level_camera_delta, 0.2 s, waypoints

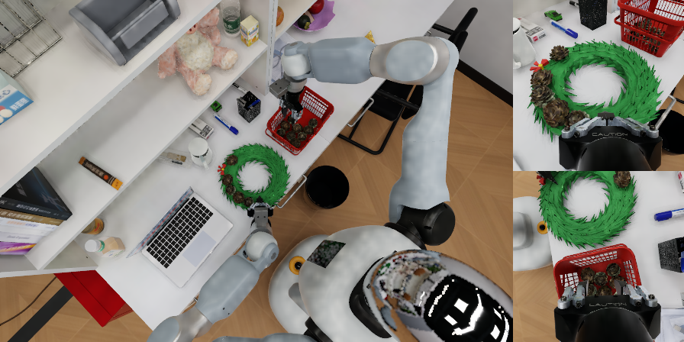R 123 1065 492, 1 98 -19, -62 15 77, 46. L 14 1189 223, -2 74 67, 100 -1 3, 0. Camera 1227, 0 96 27, 100 0 0

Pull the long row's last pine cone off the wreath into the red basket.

R444501466501507505506
